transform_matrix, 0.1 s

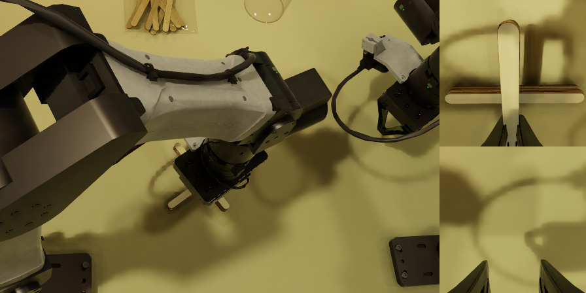R 195 -221 73, -1 -1 -100, 57 -82 0, 39. L 115 57 41, -1 2 -100, 57 -82 -2, 9. Camera -112 201 711, 38 -22 -90, -9 -98 20
right matrix: 0.818 0.574 -0.010 0.195 0.574 -0.819 -0.008 -0.221 -0.013 0.001 -1.000 0.073; gripper: 0.039
left matrix: 0.823 0.567 -0.006 0.115 0.567 -0.823 0.016 0.057 0.004 -0.017 -1.000 0.041; gripper: 0.009

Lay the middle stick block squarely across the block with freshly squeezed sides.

right matrix: 0.818 0.575 -0.010 0.195 0.575 -0.818 -0.008 -0.221 -0.013 0.001 -1.000 0.073; gripper: 0.040
left matrix: 0.833 0.553 -0.006 0.114 0.553 -0.833 0.018 0.052 0.005 -0.018 -1.000 0.040; gripper: 0.007
